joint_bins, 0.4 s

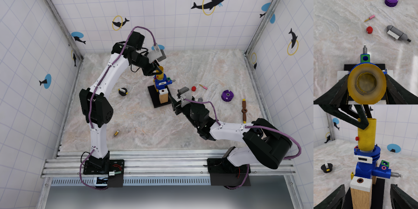R joints 47 78 24 49 14 1, 304 -53 191, 85 52 -9, 52 -85 0, 51. L joints -24 119 122 -62 34 41, 421 22 243, 18 -67 -72, -96 -28 2, 39. Camera -174 2 945, 49 4 -87, 0 -100 -4

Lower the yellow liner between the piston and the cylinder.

128 128 128 128 128 128 138 128 128 123 132 129 128 77
